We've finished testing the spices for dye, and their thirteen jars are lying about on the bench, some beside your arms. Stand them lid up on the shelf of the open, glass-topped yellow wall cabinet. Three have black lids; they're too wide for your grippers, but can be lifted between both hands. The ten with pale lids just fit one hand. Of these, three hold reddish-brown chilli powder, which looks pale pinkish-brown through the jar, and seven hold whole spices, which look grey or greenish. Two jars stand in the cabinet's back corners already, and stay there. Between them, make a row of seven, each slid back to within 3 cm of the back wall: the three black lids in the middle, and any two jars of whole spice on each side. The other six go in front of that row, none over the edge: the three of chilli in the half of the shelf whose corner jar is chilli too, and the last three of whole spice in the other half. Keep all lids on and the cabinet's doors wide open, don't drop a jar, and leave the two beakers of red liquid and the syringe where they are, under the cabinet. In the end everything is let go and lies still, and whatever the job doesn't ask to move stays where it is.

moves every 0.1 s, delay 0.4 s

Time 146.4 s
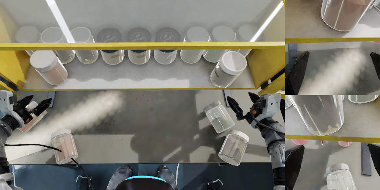C566 R584648314471538588595522522082e583622230 L415649313536547581592468477082e422623237

R516527466477508508500 L501527470479495493500
R516528464477509508500 L502527470480495492500
R515527463478510508500 L502527468480495493500
R514527462478510508500 L502526467479495493500
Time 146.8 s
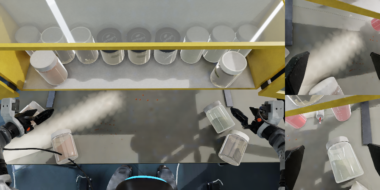C566 R587656306471555578593535511082e582621230 L414657305538560571590458488082e422622236

R512527461477511508500 L504524467480495493500
R511526461477511509500 L503526466479495493500
R509526462478511508500 L503525467480495493500
R508524465481510507500 L502520471482495494500
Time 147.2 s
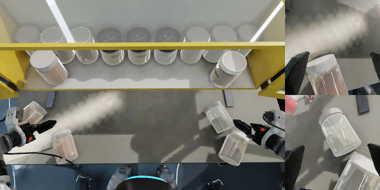C566 R591665293470571564588546491082e582621229 L416666294541573555586449504082e422621236

R507519470484508505500 L500517474485495496500
R506512480489506504500e502507499 L498512482490496498500
R506510482491506502500e502508499 L499510484491497498500
R505508485492505502500 L499508486492497498500
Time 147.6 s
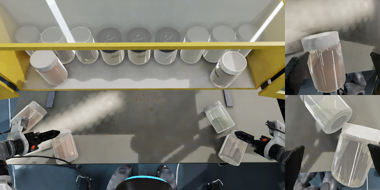C566 R592673282468580550582550472082e582622230 L418673284545580541581445518082e422621236

R504504488494505502500 L500509485492497498500
R504501492496504502500 L499509486493497499500
R505505487494504501500 L498508487493497499500
R505506487493504501500 L498506489494497499500
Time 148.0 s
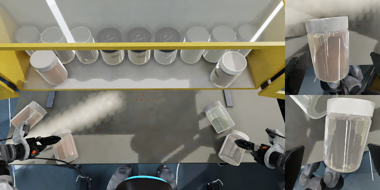C566 R592678275466584541577550461082e583624229 L419676280546582534579445526082e422622236

R504508486493504501500 L497507488493497500500
R505508485493504501500 L497507489494497500500
R505506487494503500500 L497506490495498500500
R504503492496503500500 L497505492496498500500
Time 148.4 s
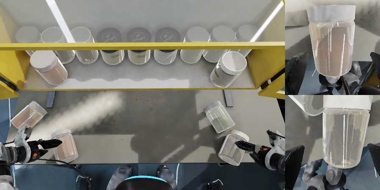C566 R592677275465584541575551459082e583625229 L419678277547583530578445529082e422622236

R505503492496503499500 L497504494497498500500
R504504493497502499500 L497504494497498500500
R504504493497502500500 L497503494497498500500
R504503494497502500500 L497503494497498501500
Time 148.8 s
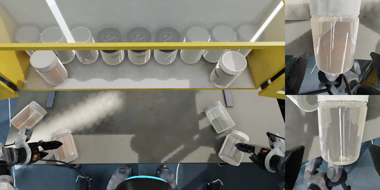C566 R592679273464585538574551456082e583625229 L419679275547584528578445532082e422622236

R504502495498502499500 L497502496
R502502496 L497501497
hold
R499498502
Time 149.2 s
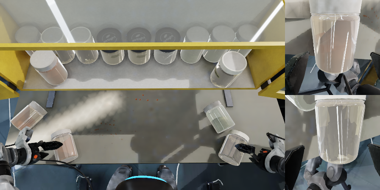C566 R593679272464585538573551455082e583625229 L419680275548584527577446533082e422622236

hold
hold
hold
hold
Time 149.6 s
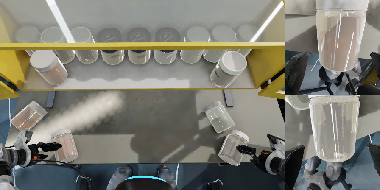C566 R593680271465586536573549453082e583625229 L419680273546585526578447535082e422622236

hold
hold
hold
R498510506 L504510506
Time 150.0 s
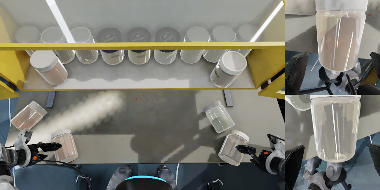C566 R593679271465586537573550453082e583625229 L418680274546585526577447535082e422622236

R495519512501499500500 L507518511500500499500
R495517511 L508516511
R497516509 L507513510
R498515510 L506513509
R495517511 L510514511
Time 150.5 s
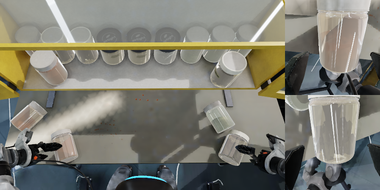C566 R592682273465586537573550454082e583626230 L419683275546585526578448535082e421624236

R497513508 L507511509
R498511506 L504511506
R498510506 L503510504
R498510505 L502510504
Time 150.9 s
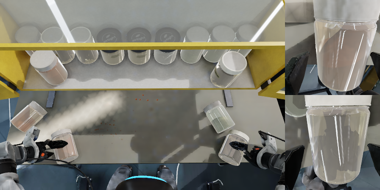C566 R591687276465586538573550454082e584631231 L422687277547584526577446535082e421628238

R498509504 L502510504
R497509504 L503510504
R497509504 L502509503
R498506504 L502506503
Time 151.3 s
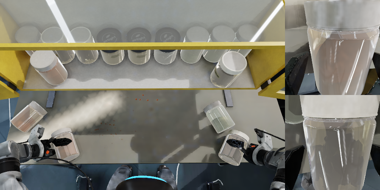C566 R590691279465586538573550454082e584634233 L424690280548583527576445535082e421631239

R499503503 L501504502
R499502501 L501502501e500507500
R497502500 L501502501
R497502500 L502501500
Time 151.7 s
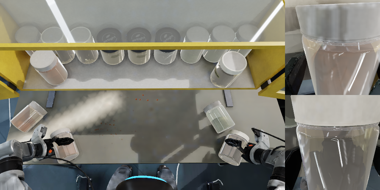C566 R590693280465586538573550454082e584636234 L424693281548584527576446535083e420633239

R497502500 L501500502
R498500501
R498500501
hold
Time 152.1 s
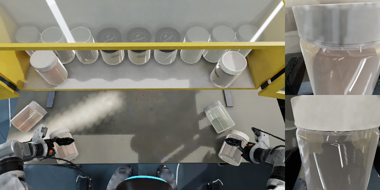C566 R590694280466586537574549453082e584636235 L424693281547584526577446535083e420634239

hold
hold
hold
hold
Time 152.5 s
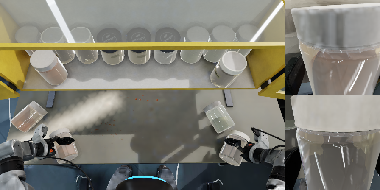C566 R590694280466586537574549454082e584637235 L424693281547584526577447535083e420634239

R500500500500499500468 L500500499500500500468
R500500500500499500468 L500500500500500500468
R500500500500500500472 L500500500500500500472
R501500500500500500472 L500500499500500500472
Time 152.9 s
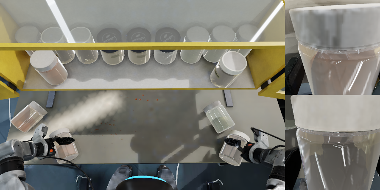C566 R590694280466586537574549454082e584637235 L425693281547584526577446535083e420634239

R501499500500500500472 L501500500500500500472
R501491499 L500492500
R501482498 L499485500
R500473498501499499490 L502477502501501500490
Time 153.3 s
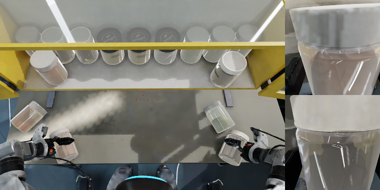C566 R589694280465586537574550455079e583637235 L425693281547584527577446535080e420634239

R500467500504498499490 L503472507504502499490
R498463503506496499490 L505468511507503500490
R494461505508495499490 L505467514509504501490
R494473505506496500490 L505475511507503500490
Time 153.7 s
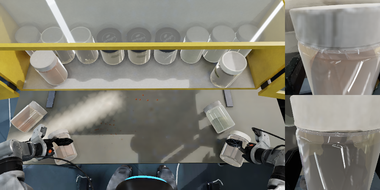C566 R590690279466587536574548454079e584634234 L423691280545586525578449536080e420632239

R496485505504498500490 L505487508505502499490
R497496504 L503494504
R499498502 L502495504
R499498502 L502494504
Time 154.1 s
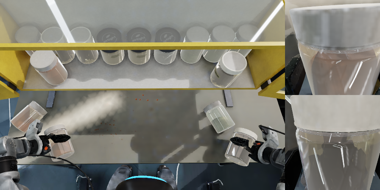C566 R590678279467586539578549460079e584628232 L424682283545585529580448529080e421628238

R499498502 L502494504
R499498502 L501496503
L501498502
hold
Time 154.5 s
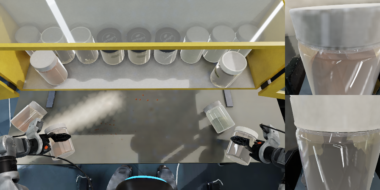C566 R589677280466585540578549461079e583627232 L425681283545585528580447529080e421628238

hold
hold
hold
R491490510506494499490 L502487509506503502490
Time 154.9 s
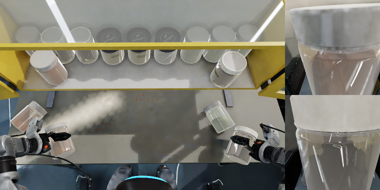C566 R589677280466585540578550461079e583627232 L425680284546583530580446528080e421627238

R481480519511489497490 L505475519512506505490
R473471526516485496490 L508466526516509506490
R471467528518484496490 L511464528518510506490
R471469526518484496490 L511465526518509507490
R470469525518484495490 L511467524518509507490
R470468523518485495490 L514464526520509506490
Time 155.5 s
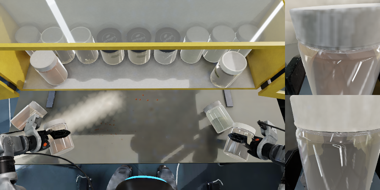C566 R585673284464583544581551471079e583626231 L426675288545582535582447520080e421625238

R469466523519486495490 L514463525520509506490
R469467521520487495490 L515462525520508507490
R468468521520487496490e501509505 L515463525520508507490
R467466521522488496490e502514508 L515463524521507507490
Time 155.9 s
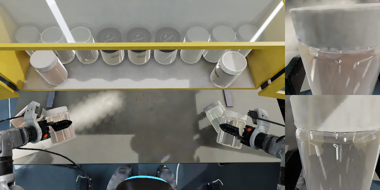C566 R576663293459575552587549497079e583624231 L430663296544577547587450500080e422622237

R469465521523490495490 L514465523521506506490
R473464520523493494490 L515467523521505506490
R471464523524494496490 L517465525523505505490e496516508
R472465524525496497490 L516466525523504505490e495522512
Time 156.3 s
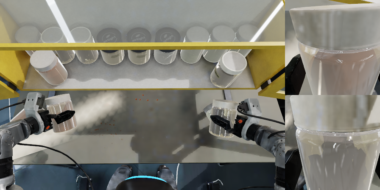C566 R565653300454565561588542521079e583625232 L435651304544568559589459481080e422620237

R473467525525498498490e496521519 L514464525524503506490
R476468526525501498490e494525522 L510467525524500508490
R479468528525504499490 L512473526523501506490
R486471528525508499490 L511476528524499505490
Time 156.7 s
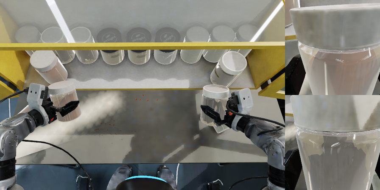C566 R555642308452551571587529539079e583629236 L441642311546555570589469466080e422622237

R487475529525508501490 L510480529524498505490e501524517
R490480530525509501490 L509485530524497504490e503528518
R492484531524511501490 L507487531524496504490
R495490532523512501490 L503489531524494505490
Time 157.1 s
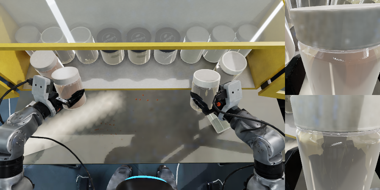C566 R547633318453531583588517544079e581637243 L446633320545538581589483458080e421629241

R496497530521511501490 L504497529520495504490
R498498522516509500490 L504499521515496503490
R499501516511506499490 L503498516512498502490
R498503512508504499490 L502498512509498502490
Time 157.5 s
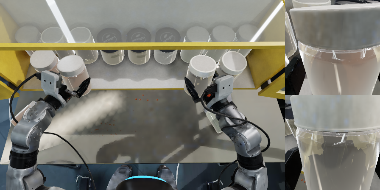C566 R544629328462508592592508537079e577645249 L449631330542518589591495459080e423638247

R497503510507503499490 L502498510507499502490
R496501507507501499490 L504497508506500501490
R495500505505500499490 L504496506506500501490
R494500503504499499490 L505497505505500500490
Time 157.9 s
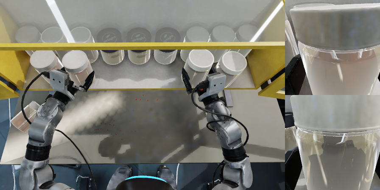C566 R544631337472494596596504528079e572652252 L450634337537507593593502463080e425644250

R493500502503499499490 L506499505503501501490
R493499502504499499490 L506501505
R493500503503499499490 L506503505
R493499502503498499490 L505503504
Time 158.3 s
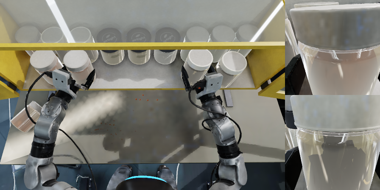C566 R545634340475491596597503525079e570655254 L450636339536503593593505464080e426647252

R493499500 L505503503
R493498499 L505502502
R492498499 L505502501
R492498499 L505502501
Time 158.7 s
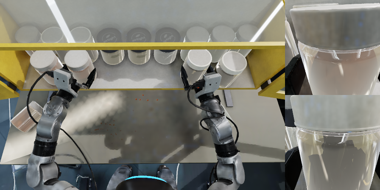C566 R545635341475489596597503525079e569656254 L451636341536501593593506464080e427647253

R493498499 L505502501
R494498498 L504502501
R495498498 L504502500
R496498499 L503502500
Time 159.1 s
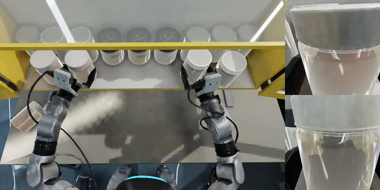C566 R545635341475488596597503525079e569656254 L451636341536501593593506464080e427648253

R498498500 L502502500
R499499500 L502502500
L502502500
hold
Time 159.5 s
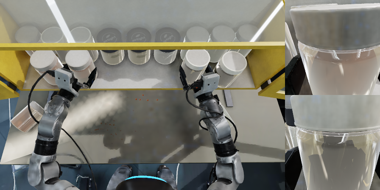C566 R543635341474488596596502526079e569656254 L451636341536500593593506464080e428648253

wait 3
R501499500500501500514 L500501500500500500514
hold
hold
L497493500
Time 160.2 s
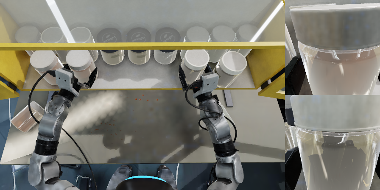C566 R543635341474488596596501527079e569656255 L452636341536500593593506464080e428648254

L497491500503499500500
L497492500
R504500489 L493494488
R507500479 L490495477
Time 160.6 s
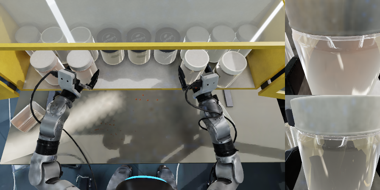C566 R542635341473488596596501527081e569656254 L453639341538504593592505462082e428648253

R509499469 L491496470
R510496467 L493491471
R508499468495499496500 L496491476496500502500
R505504471489499491500 L498494481489500507500
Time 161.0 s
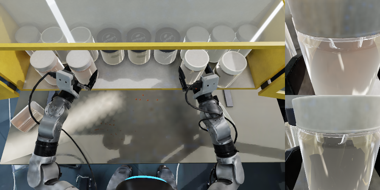C566 R543636339474488596596501526081e570656253 L451638339537503593593507463082e427648251

R504508477486500487500 L500498484484500512500
R503514481485500487500 L500509485481499513500
R507517485484501487500 L496513485481498513500
R510520486483501487500 L494515485481498513500
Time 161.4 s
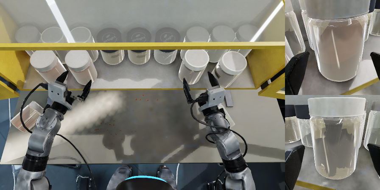C566 R546636328473493596596498527081e576655244 L447637330536507593593509464082e422645242

R512522488483502487500 L489520484481497514500
R513521489483502487500 L485523483480496514500
R516522489483503487500 L478524483481495515500
R519527489482504487500 L473526483481494515500
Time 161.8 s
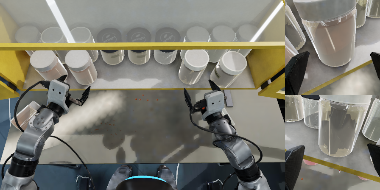C566 R546640321473514595595487529081e581647240 L447638325532530590590519461082e421633240

R522530490482505487500 L467530483482494516500
R524530491483505487500 L461531483483492517500
R519521494488504492500 L470521488488494512500
R519521495488504493500 L469520490490494511500
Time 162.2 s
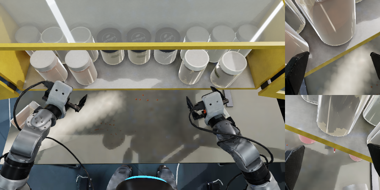C566 R550647316479538590592476532081e583639239 L442644318522554581586529458082e421625238

R520521495488505492500 L465522490490494512500
R521521495488505492500 L464522491491494512500
R522523494488505491500 L462521492491494512500
R523523495488506491500 L460522492491493513500
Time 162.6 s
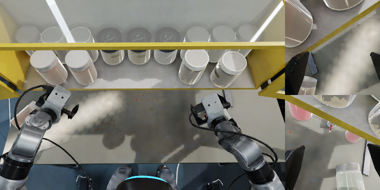C566 R554653314486552584590470533081e583635239 L434651315509567574583536457082e422623238

R524523495488506491500 L458524492491493513500
R524524495488506491500 L457524492491493513500
R523524495488506491500 L457525493491494514500
R522524495488506491500 L457526492491494514500
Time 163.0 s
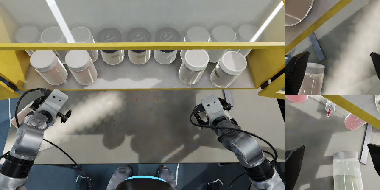C566 R559659312493563577588467535081e582634240 L424658312497574567579543456082e422623238

R523523494488506491500 L457524492492495515500
R523523494488506492500 L457523491492495514500
R521521494489506493500 L462522491492495513500
R518516495491505494500 L467517491493495511500
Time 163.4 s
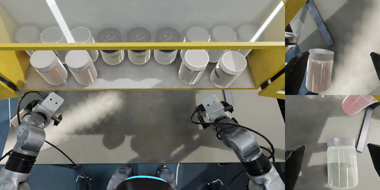C566 R564666310504573569585462536081e581634243 L412667311482578559574551455082e421627240

R516514495492505494500e498494503 L473513492495497509500
R514513495493505495500e498493503 L476510492496497508500
R513515494493504496500 L479508493496497506500
R512513494494504497500 L482508493496497505500
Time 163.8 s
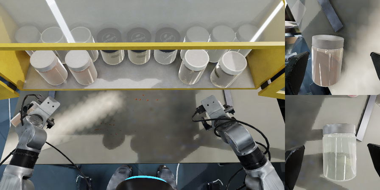C566 R569672309513580559583459537081e580634246 L401675310469579553567557453082e421630242

R510508497496503497500 L483507493497497505500
R509506498497503497500 L485505493497498505500
R509507497497503497500 L486505493497498504500
R509506497497503498500e499494501 L485506493497497504500
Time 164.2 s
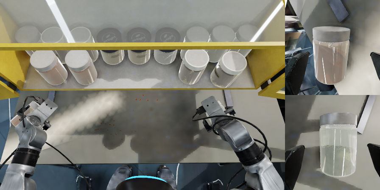C566 R572676307519583552582458538081e579632248 L396678309463579549564560452082e421632243

R510505498497503498500e499493501 L486506493497497504500
R508506497497503499500 L489505494498498503500
R506506497498503500500 L491501495499498503500
R504503499 L493501496
